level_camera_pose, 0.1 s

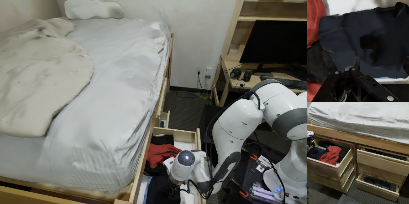R 96 938 352, -12 99 2, -24 0 -97, 70. Camera 484, 0 65 76, 100 0 0
R524735338488599502476500403070

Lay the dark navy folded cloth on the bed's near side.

R519746339488599502477499403070
